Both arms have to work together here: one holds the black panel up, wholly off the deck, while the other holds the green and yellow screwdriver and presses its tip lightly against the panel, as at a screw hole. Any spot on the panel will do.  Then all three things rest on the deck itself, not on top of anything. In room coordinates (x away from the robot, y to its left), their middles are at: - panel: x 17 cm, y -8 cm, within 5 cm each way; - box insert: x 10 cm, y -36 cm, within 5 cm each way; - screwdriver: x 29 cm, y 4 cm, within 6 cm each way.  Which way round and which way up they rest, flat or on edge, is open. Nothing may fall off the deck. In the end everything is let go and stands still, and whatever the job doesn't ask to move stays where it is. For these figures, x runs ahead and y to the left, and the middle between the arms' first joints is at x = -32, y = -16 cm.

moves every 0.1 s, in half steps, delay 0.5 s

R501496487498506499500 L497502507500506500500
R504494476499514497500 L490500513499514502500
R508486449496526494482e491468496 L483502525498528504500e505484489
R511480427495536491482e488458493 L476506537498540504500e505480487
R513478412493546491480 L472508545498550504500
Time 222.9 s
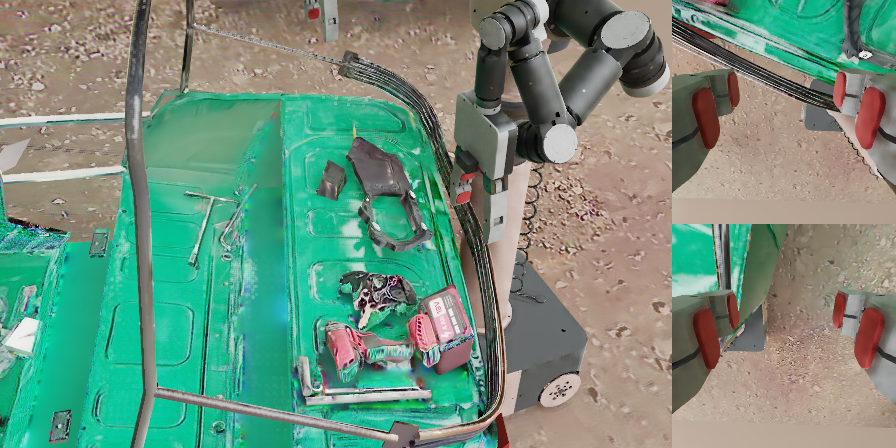C541 R488804792503600498461503592104e500750822 L571801596502600501460500592103e599748587

R518476397491554490483 L467508553498556506500
R523486390492556488489 L466510560498558506500
R526496392490556487488 L466510560498560504500e479494519
R532510394489556489492 L464510559500560504500e480492517
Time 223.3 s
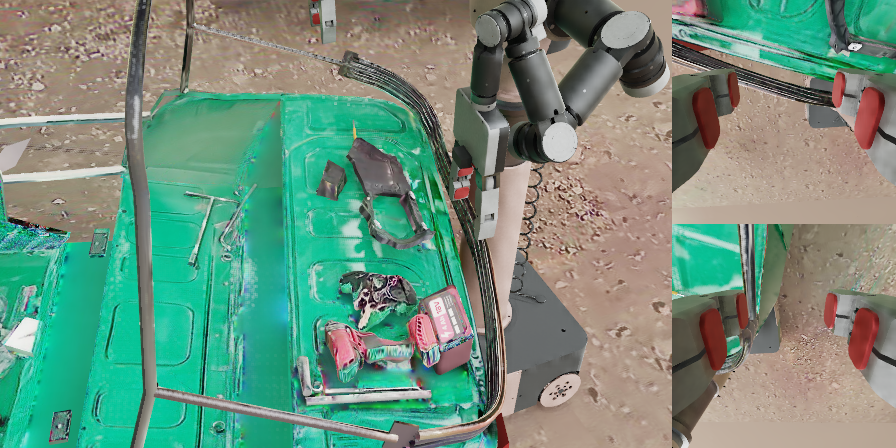C541 R490802781506600494481507598086e499747819 L568802602501600501479500598106e598747587

R535520396491554490490 L465510557498558506500
R537524396492554488491 L467510558498560506500
R538526399490554487493 L466510560500560506500
R538526399489556489496 L466510560498558506500
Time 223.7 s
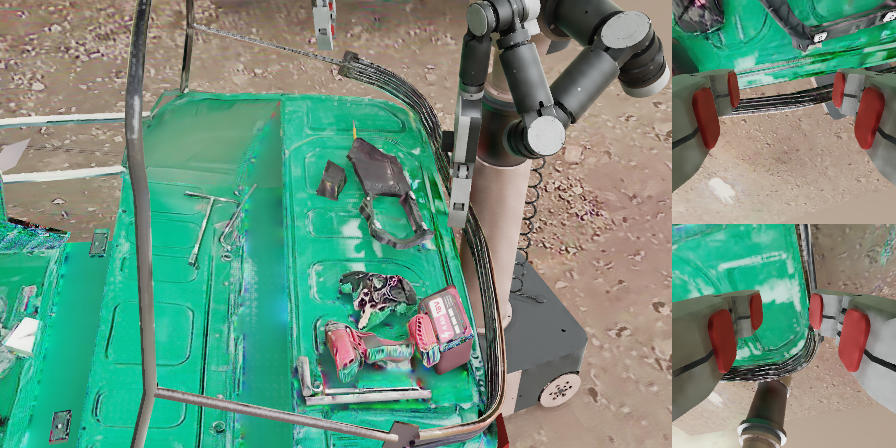C541 R495798757510598483526515596056e499745809 L561805615498600500525500597106e593747592

R538526399491556490492 L466510560498558504500
R541526398490554487483 L465508557498558504500
R541526398490554487483 L465508557500558506500
R533524412493548491505 L470508550500552506500e482510538
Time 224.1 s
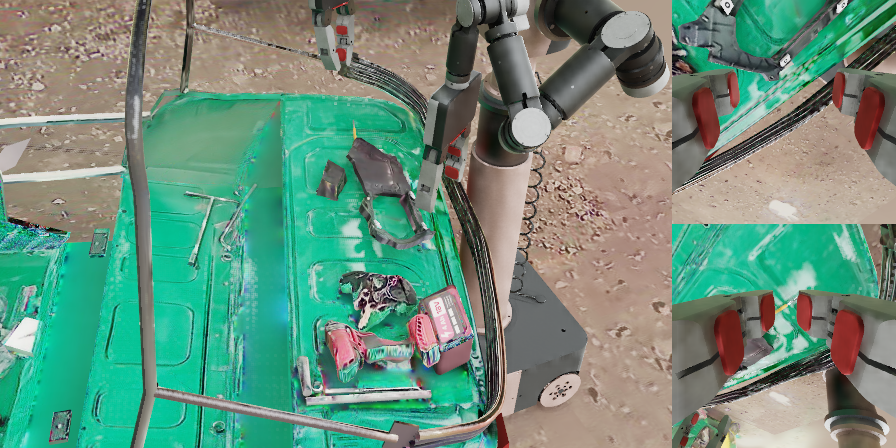C541 R502803734508595471566517574037e503751799 L553806627493600502566503575106e588747598

R528518423494540493500 L475508544498544504500e484510539
R521514450496526494505 L483504534499530502500
R515510469497516497505 L488502519499516502500
R505506487500508500500 L492500508499508502500
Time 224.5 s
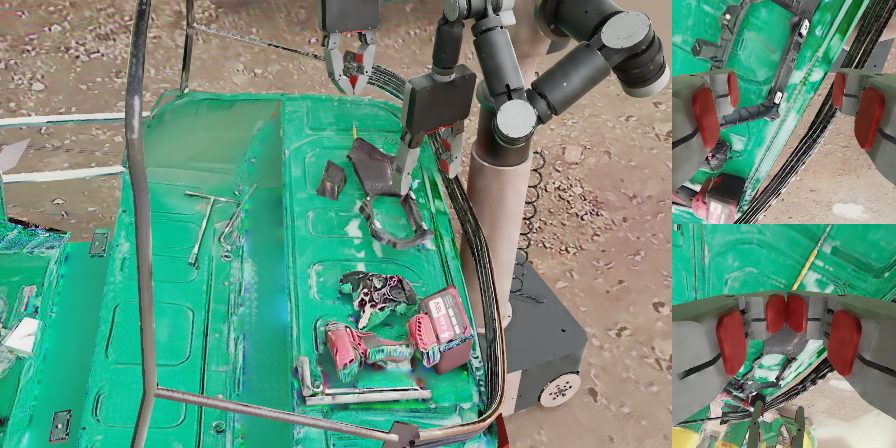C541 R509808714502593462590515541008e509759790 L547809639492600504590505543106e584747604

L496500500
L496500498
hold
L496498498
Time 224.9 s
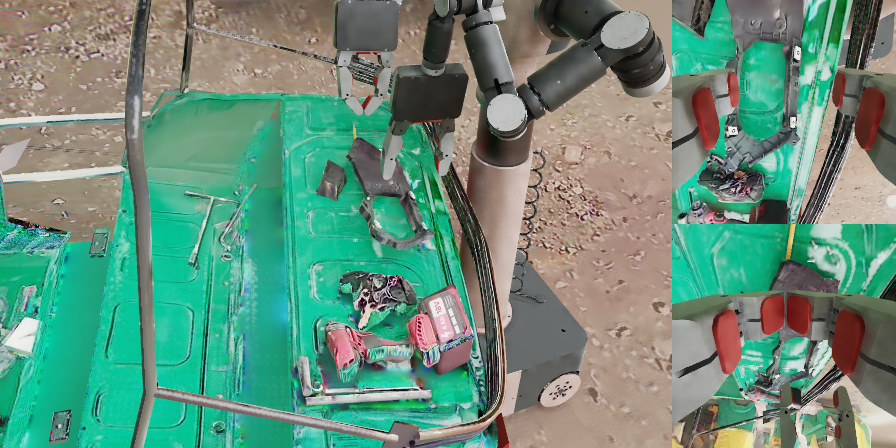C541 R515811699497591458598510516007e516763782 L543810647491599506598508516106e581748610

hold
hold
hold
hold
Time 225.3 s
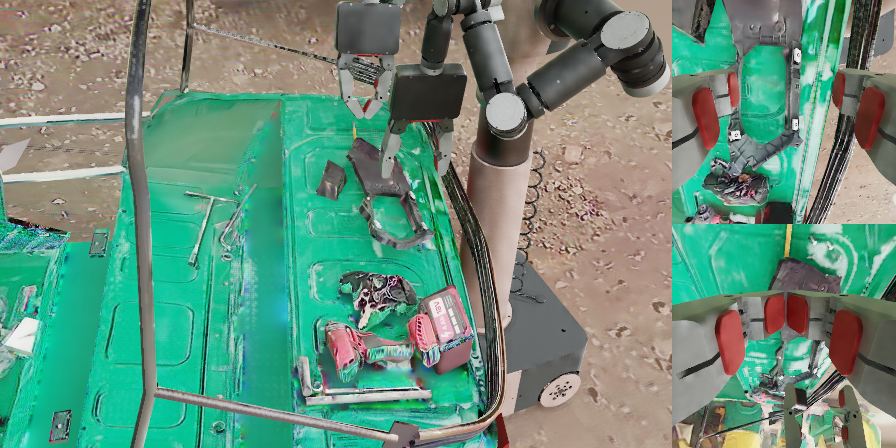C541 R515812699496591458599510513008e517764781 L542810648491599506599508514106e581749610

R498504499 L499508502
R498510499 L500516504
R497520501 L503532508499498497480
R496528500 L503546512500496496480
R496532500 L503552512500498496485e506546522
R497534501 L505554513499498497484e509550525
R496536500e517530505 L506556518501498498485
R496534500e523530503 L505554513500498496485
R502530501 L504548506
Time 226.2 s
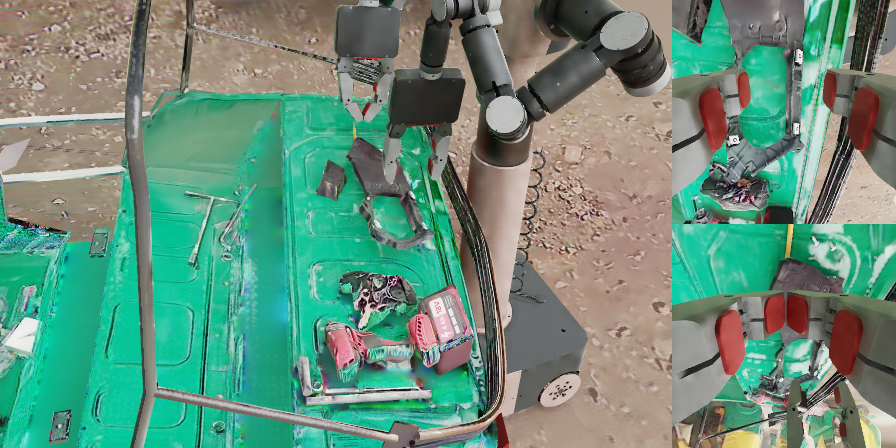C541 R515815698496591458598510514008e518766782 L542816649492600505599507515087e582753611

R500522500 L504544502e515540515
R500516500 L502540501e516542520
R499512502 L502538505
R500508500e516512494 L502526501
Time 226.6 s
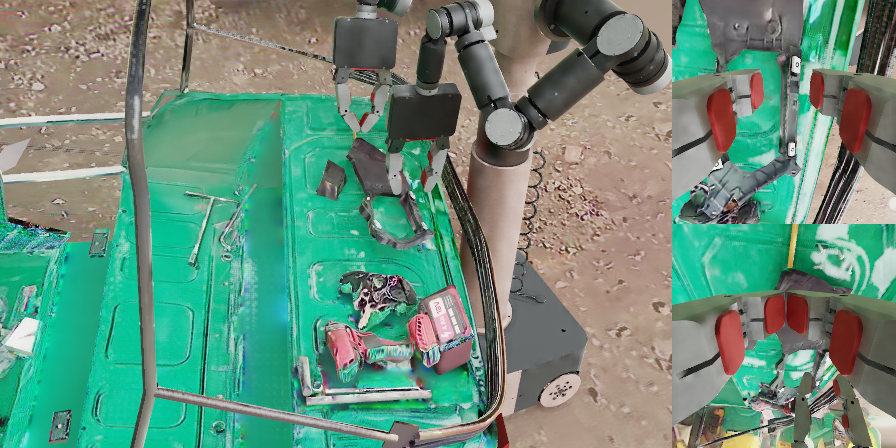C541 R513823698496591459598511514008e520771784 L543828652494600505598505517054e584761615

R500504500e519512491 L502516501
L500508500e505516513
Le503512514
hold
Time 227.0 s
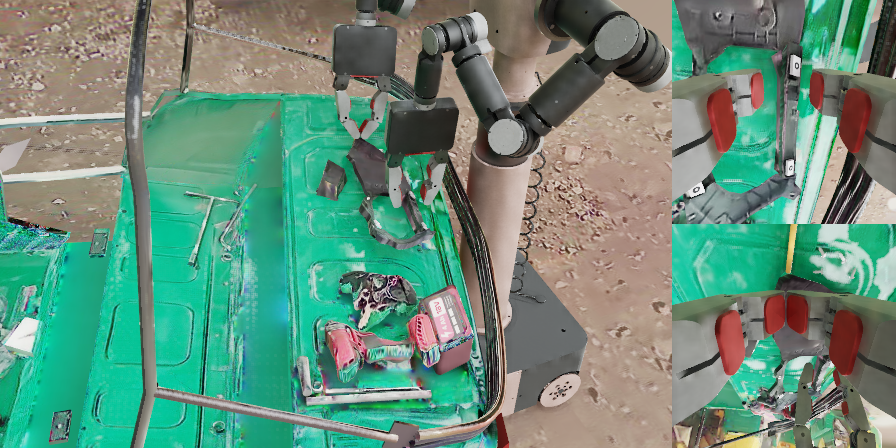C541 R513826698496591458599510514008e521774785 L543836653494600505598505517056e586767617

hold
hold
R500502500
R500504500
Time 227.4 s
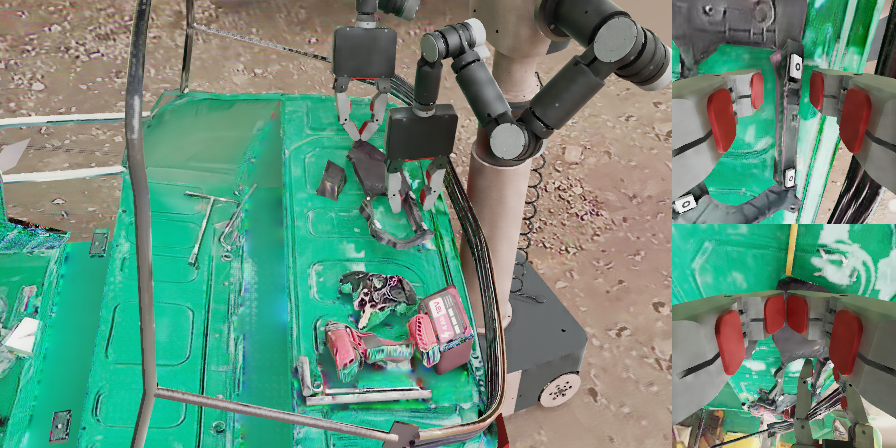C541 R513827698496591458598511514008e523775784 L543839653494600504598505517056e587770618

R500504500
R500506500
R500506500
hold
R500502500e513508495
R500504500e513510495
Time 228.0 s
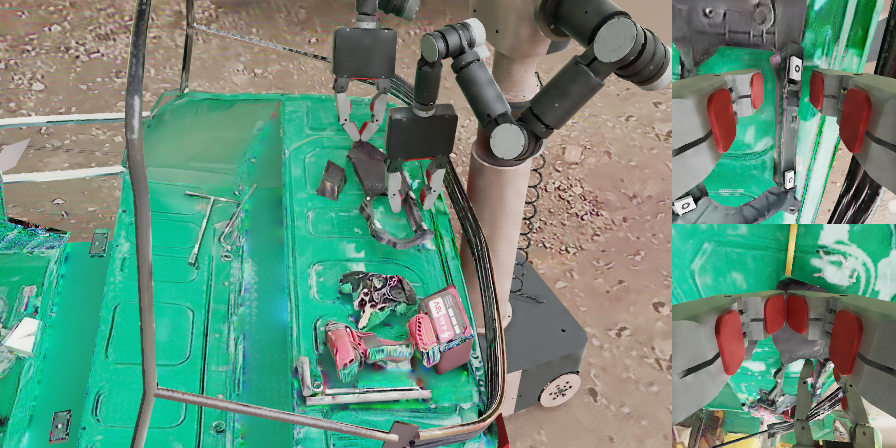C541 R513828698496591458598510514008e524775784 L543839653494600505598505517056e587770618

R500500500
R500500500
hold
hold
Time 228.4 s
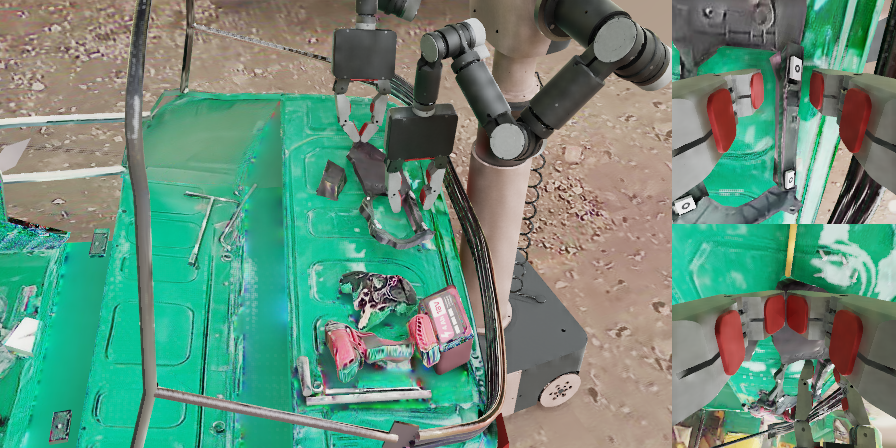C541 R513828698496591458598511514008e524776784 L543839653494600505598505517056e587770618

R500504500
R500506500
R500506500
R499504502
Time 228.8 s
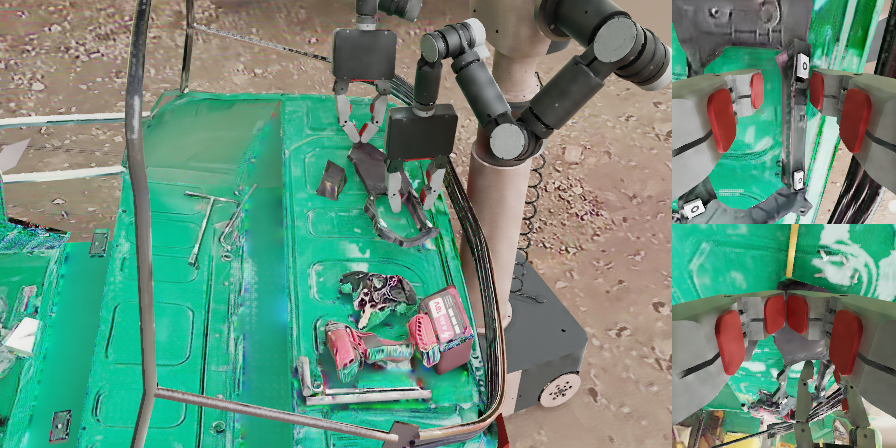C541 R513828698496591458598511514008e525777784 L543839653494600505598505517056e587770618

R499504502
R500506500
R500506500
R499506502
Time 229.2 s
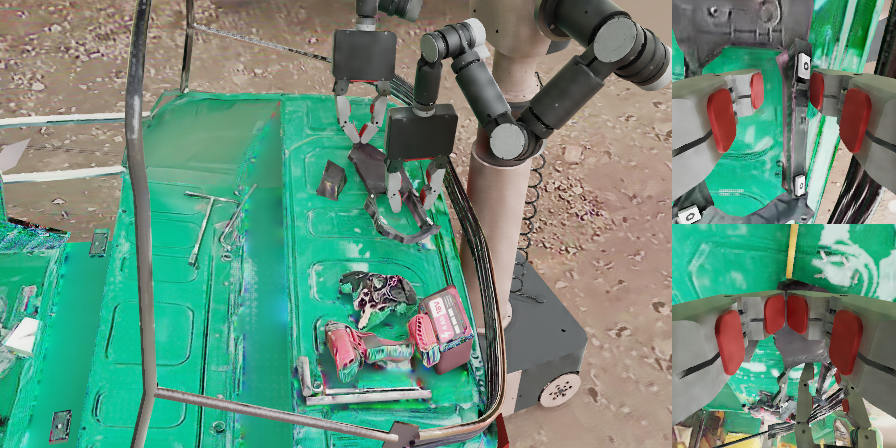C541 R513829698496591458599510513008e525777784 L543839653494600505598505517056e587770618

R499506502
R500506500
R500506500
R499506502e513508495
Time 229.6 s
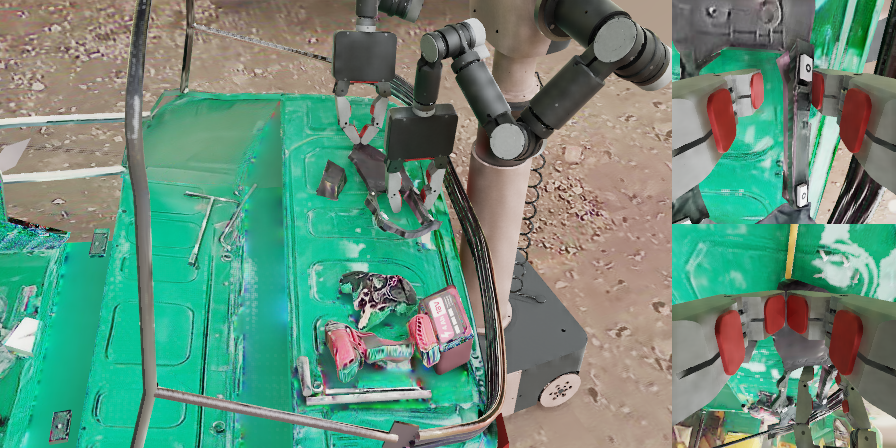C541 R514830698496591458599510513008e525777784 L543839653494600505598505517056e587770618

R499504502e513508495
hold
hold
hold
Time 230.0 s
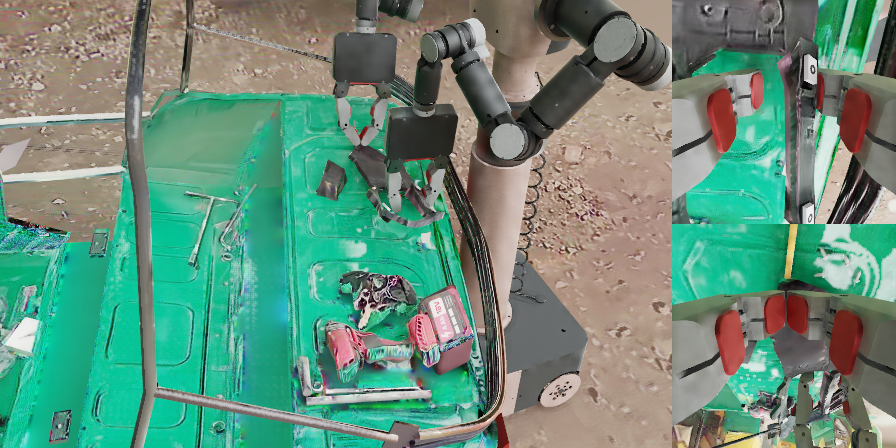C541 R514830697496590457599510513008e526778784 L543839653494600505598505517056e587770618

L517500507
L531502513
L520502509500500500489
L506502502500500500489e507518520
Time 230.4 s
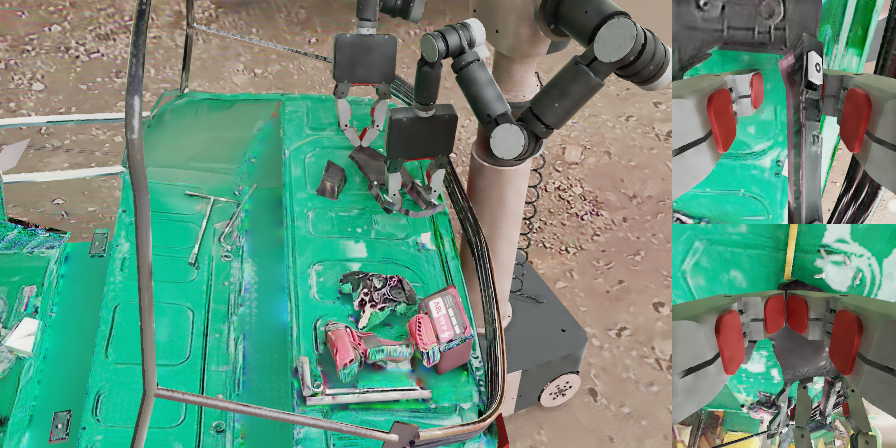C541 R514831697496590457598511514008e527779784 L543839653494600505598505517056e588771619

L500504500500500500485e508518523
L503508503500500500488
L502508501500500500493
L500508500500500500489
L500506500500500500489
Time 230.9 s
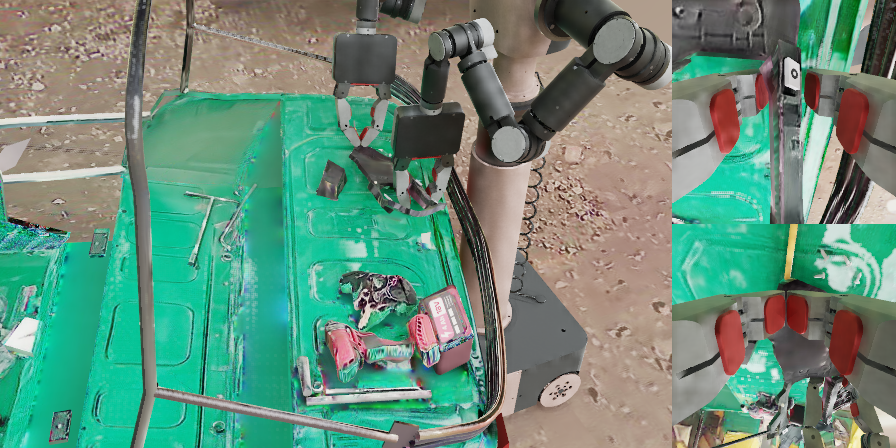C541 R514831697496590457598511514008e527779784 L547839653494600504598505517042e589773620

L500508500500500500491e507514518
L501506498500500500505e508516523
hold
hold
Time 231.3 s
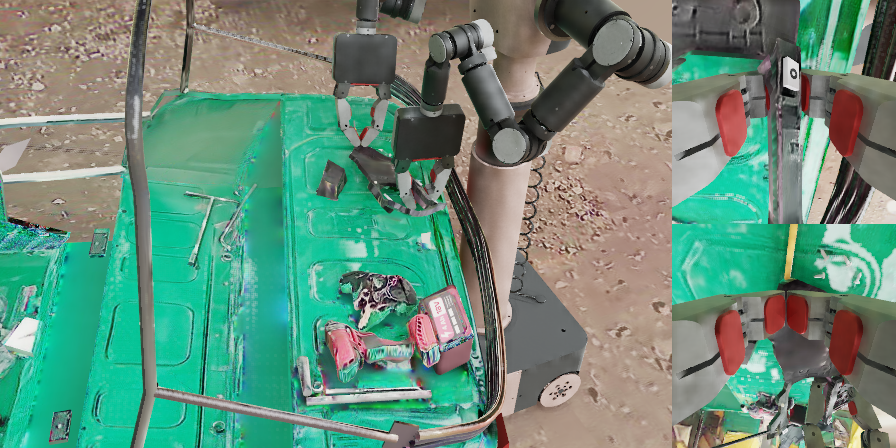C541 R514831697496590457598511514008e527779784 L547840655494600504598505517020e590775622

hold
hold
hold
hold
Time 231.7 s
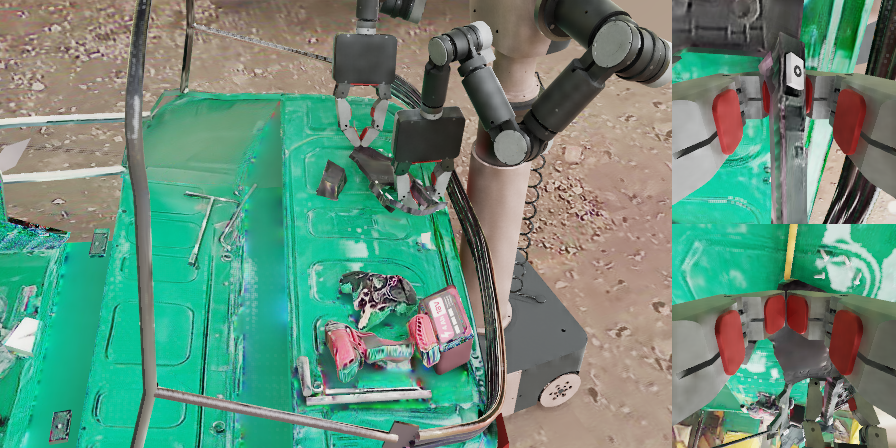C541 R514831697496590457598511514008e527779784 L547842654494600504598505517008e591777625

hold
hold
R498496504
R497492507
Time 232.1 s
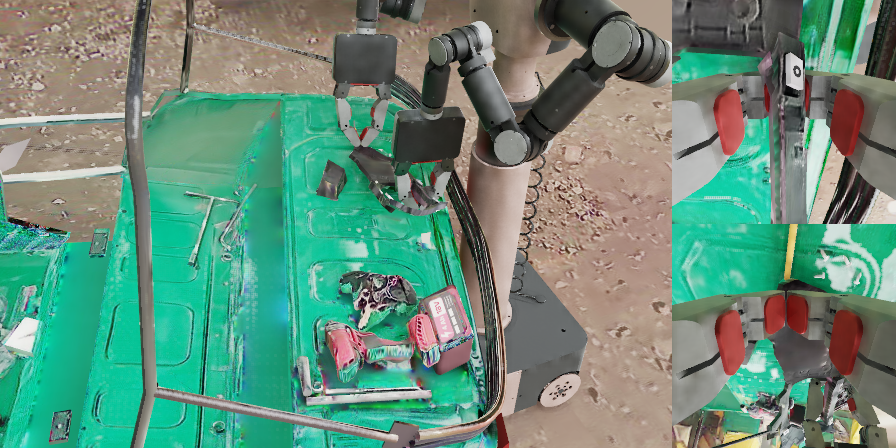C541 R514831697496590457598511514008e527779784 L547842654494600504598505517008e591777625

R496482516 L500498500
R495472522 L499496502
R485468531498504499500 L497494501e499504517
R480464537496508498500 L498490499e499502519
R472466545496512500515 L497484501
R465468548494516500515 L496480500
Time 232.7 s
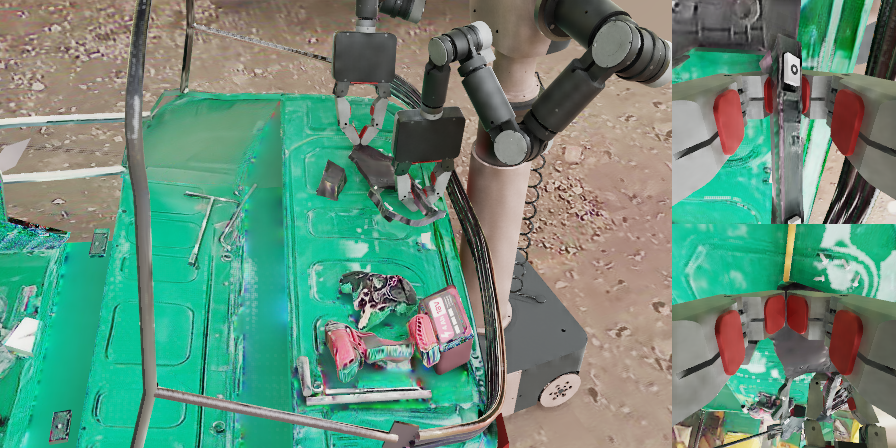C541 R513830699496591458598511514008e527778784 L547842654494600504598505517008e591777625

R466474544494516498513 L492474499
R469478537494514498509 L490468498
R475486524494512498513 L487462499502498501500
R477490514496510498514 L487458499
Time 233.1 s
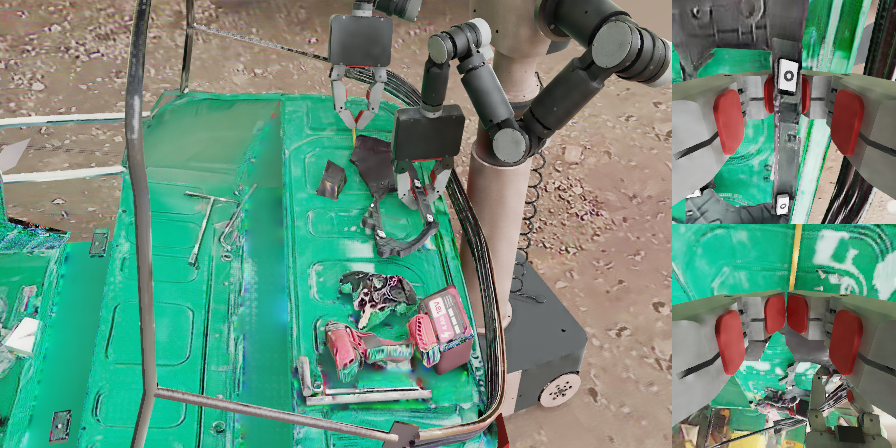C541 R510823706495590457599510510014e525778786 L547840654494600504598505517008e590777627

R480494507496510498513 L484454497503498503500
R485494500496510498513 L480448496504498506500
R485496500498510499514 L480444491504498506500e481458479
R485496500498508499512 L478438491502498505500e479450474
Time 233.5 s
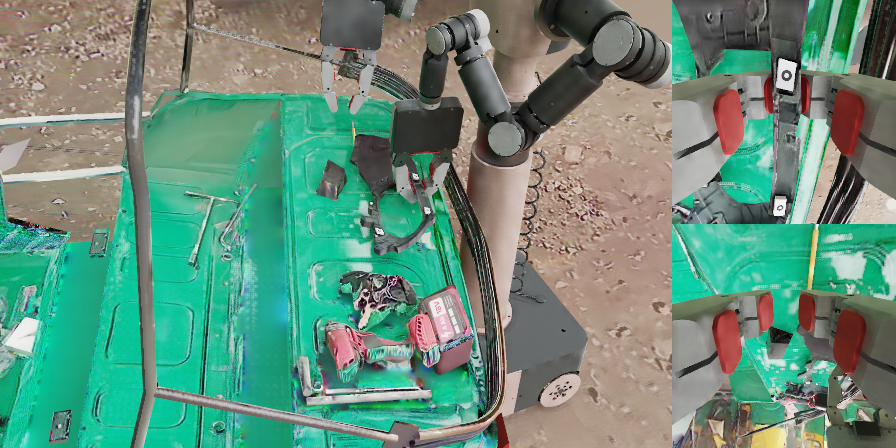C541 R503817715491588454600509498036e523778789 L545834654494600505598505517008e588774628

R486496496496508498513 L475434481503498503500
R486498492496508498511 L474434480503498503500
R491502479498508499509e513502484 L473444467502498505500
R496504464498508499507e516500478 L471452455e495454456
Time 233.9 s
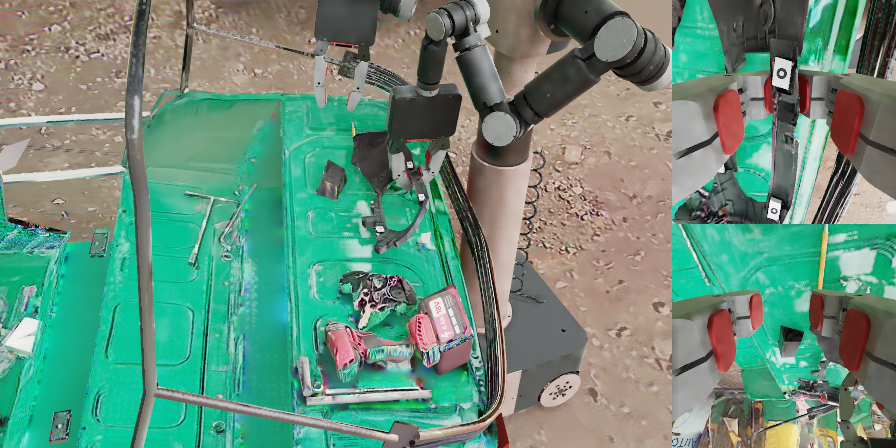C541 R498815716488587453599508489063e523779790 L542823653492599508598507518008e583766628

R502508444498506499500 L469466439503496503500e504458445
R506512433498504499505 L469474424503496503500
R509512428498504499507 L469480420503498503500
R510512426 L469482420
